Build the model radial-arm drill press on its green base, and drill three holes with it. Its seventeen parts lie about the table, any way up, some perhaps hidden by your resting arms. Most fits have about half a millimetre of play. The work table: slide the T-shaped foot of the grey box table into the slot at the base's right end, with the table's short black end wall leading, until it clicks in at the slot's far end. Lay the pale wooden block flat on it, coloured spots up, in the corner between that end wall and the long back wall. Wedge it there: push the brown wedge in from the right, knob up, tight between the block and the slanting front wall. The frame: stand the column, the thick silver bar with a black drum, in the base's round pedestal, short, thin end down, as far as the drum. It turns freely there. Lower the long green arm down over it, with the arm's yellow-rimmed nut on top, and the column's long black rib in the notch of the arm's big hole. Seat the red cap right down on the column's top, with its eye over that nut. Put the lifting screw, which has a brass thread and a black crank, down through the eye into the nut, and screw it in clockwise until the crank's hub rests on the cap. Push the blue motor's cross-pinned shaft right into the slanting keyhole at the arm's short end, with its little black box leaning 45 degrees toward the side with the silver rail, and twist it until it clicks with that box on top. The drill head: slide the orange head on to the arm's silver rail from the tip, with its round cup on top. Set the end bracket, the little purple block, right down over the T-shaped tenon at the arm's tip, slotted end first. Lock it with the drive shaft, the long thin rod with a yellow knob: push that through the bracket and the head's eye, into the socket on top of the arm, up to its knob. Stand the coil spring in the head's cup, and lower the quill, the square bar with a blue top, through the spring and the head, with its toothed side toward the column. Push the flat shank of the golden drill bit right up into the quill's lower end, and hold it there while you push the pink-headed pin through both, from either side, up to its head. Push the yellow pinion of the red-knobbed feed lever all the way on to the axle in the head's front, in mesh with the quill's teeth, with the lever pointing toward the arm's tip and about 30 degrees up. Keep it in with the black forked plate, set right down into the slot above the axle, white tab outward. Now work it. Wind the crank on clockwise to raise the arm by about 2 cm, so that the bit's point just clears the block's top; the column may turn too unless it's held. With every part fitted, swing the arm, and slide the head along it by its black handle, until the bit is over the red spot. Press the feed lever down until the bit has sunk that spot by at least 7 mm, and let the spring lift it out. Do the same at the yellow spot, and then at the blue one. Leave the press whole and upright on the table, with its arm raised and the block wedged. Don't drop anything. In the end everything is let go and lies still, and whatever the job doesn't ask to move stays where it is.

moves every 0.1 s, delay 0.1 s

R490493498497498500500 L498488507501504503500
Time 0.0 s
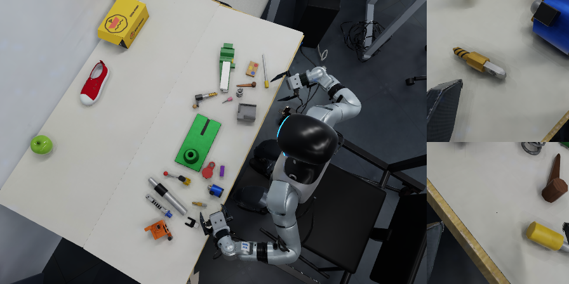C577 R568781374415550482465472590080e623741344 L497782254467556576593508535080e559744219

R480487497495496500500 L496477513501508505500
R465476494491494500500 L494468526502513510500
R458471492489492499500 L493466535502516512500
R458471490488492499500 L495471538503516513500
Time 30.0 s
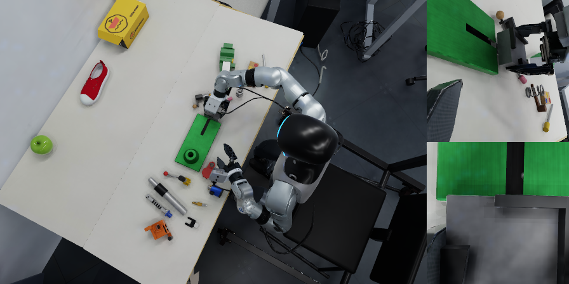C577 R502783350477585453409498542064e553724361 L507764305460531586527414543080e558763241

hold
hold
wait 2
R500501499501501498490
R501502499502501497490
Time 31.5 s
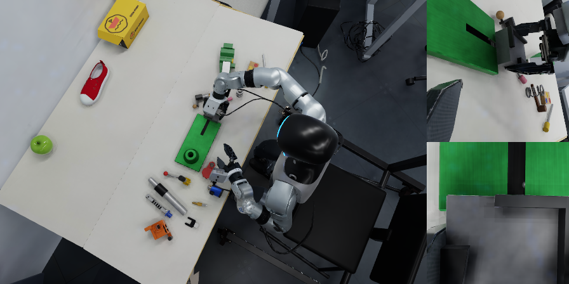C577 R502782348478586454409500542064e552723360 L507764305460531586527414543080e558763241

R499502501
R498501498
R498501495
R497500493
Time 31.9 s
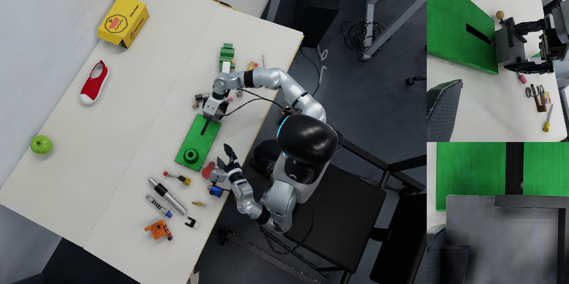C577 R501783348478586454409500542064e551723359 L507764305460531586527414543080e558763241

R497500493
R497500492
R497499491499499501490
R497498491
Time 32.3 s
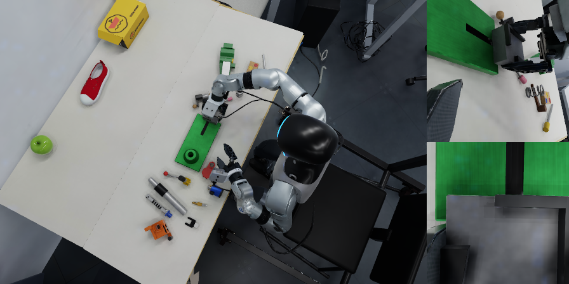C577 R501783346479587455409500542064e551723359 L507764305460531586527414543080e558763241

R496498490
R496498489
R495498489
R496498489
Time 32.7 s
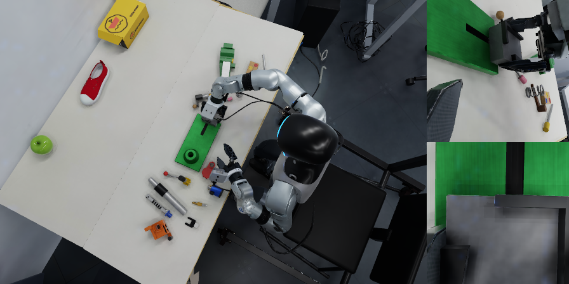C577 R500783344478587455409499542064e550723358 L507764305460531586527414543080e558763241

R495498489
R496498490
R496497489
R495497488
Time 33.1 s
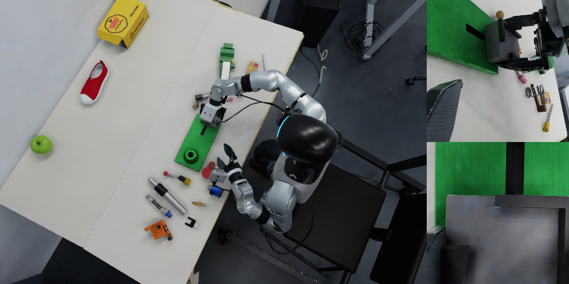C577 R499783342479587456410499543064e549723357 L507764305460531586527414543080e558763241

R495497488498498501490
R494497487497498501490
R495497488498498501490
R495497488
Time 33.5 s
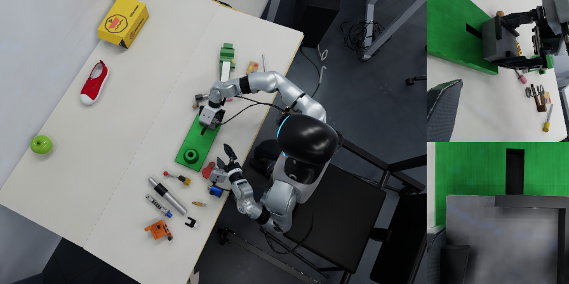C577 R497783339479587455409500542064e548723356 L507764305460531586527414543080e558763241

R496497488
R495497487
R495497488
R495497487
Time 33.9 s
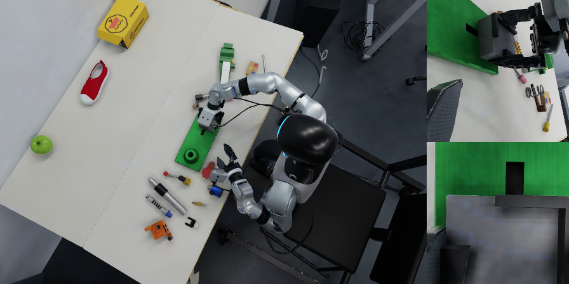C577 R497783337479587455409499542064e547723355 L507764305460531586527414543080e558763241

R495497487
R495497487
R495497487
R495497486497499501490
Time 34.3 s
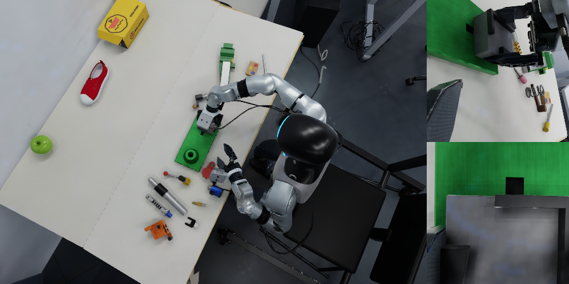C577 R496783335479587456410500543064e546724354 L507764305460531586527414543080e558763241

R495497485497498501490
R494497484497498501490
R495497488
R495497488
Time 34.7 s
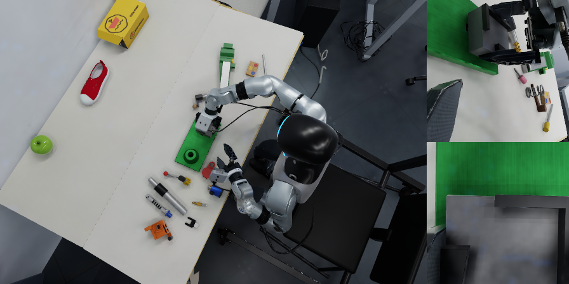C577 R494783332479586454409500542064e545724352 L507764305460531586527414543080e558763241

R496497488
R497498490
R497497491
R497496490
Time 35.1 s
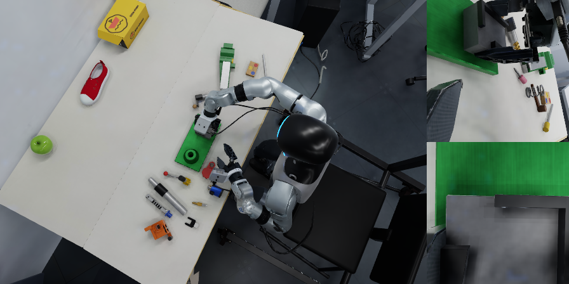C577 R493783330478586454409500542064e544724351 L507764305460531586527414543080e558763241

R498496490498498501490
R498496490497498501490
R498495488497498502490
R497495487497497502490
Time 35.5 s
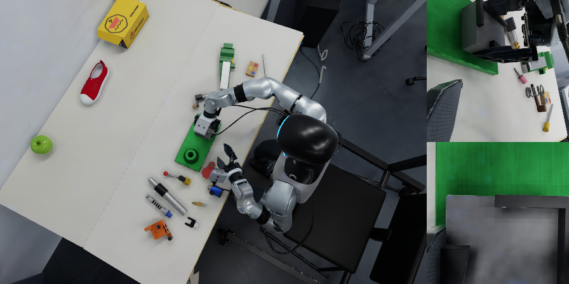C577 R493783330479586455409500542064e544724351 L507764305460531586527414543080e558763241

R497495486496497502490
R497494486496497502490
R497494484496496502490
R497494483495496502490
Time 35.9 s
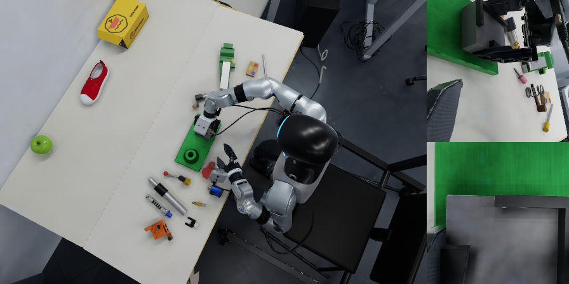C577 R493783330478586455410500543064e544724351 L507764305460531586527414543080e558763241

R496493483495496502490
R496493482495496503490
R496492481495495503490
R496492479494495503490
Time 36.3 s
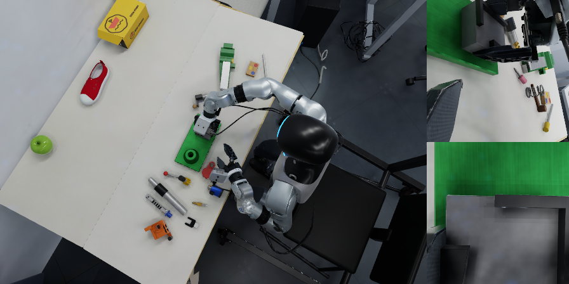C577 R493783330479587455410500543064e543724350 L507764305460531586527414543080e558763241

R496492479494495503490
R496492480494495503490
R500500500500500500490
hold
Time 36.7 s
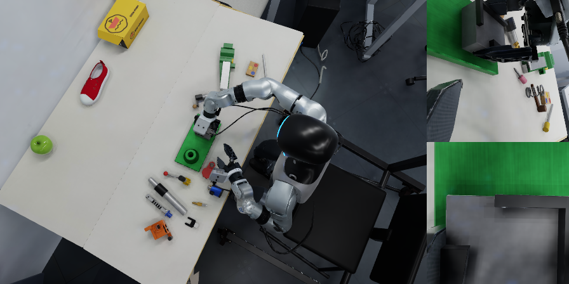C577 R493783330479586454410501543064e543724350 L507764305460531586527414543080e558763241

R500500497
R500500497
R500499496499499500517
R500499496499499500517
R500499496499499500514
R501501499
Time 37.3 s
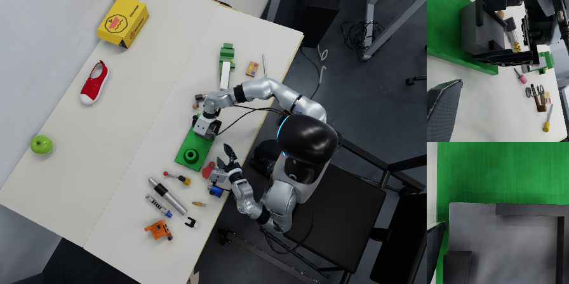C577 R493783329479586454409501542079e543724350 L507764305460531586527414543080e558763241

hold
hold
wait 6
R501488503
R503475506
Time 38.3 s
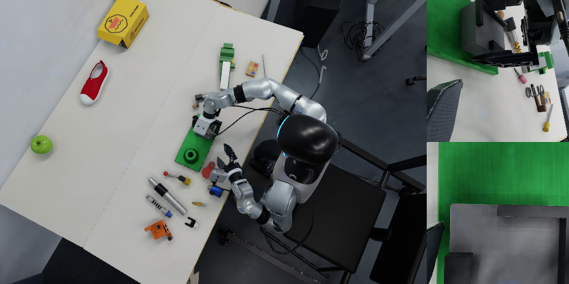C577 R493782329479586453409501542079e545722352 L507764305460531586527414543080e558763241

R506458507498501506500
R508449504494501511500
R510454501492502516500
R510462496490501519500
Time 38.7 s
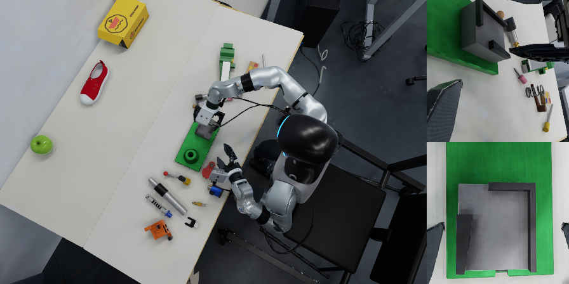C577 R496766334466580451412490546079e553715361 L507764305460531586527414543080e558763241

R510470497489502520500
R510473499488503521500
R509476500488505520500
R509477502488507520500
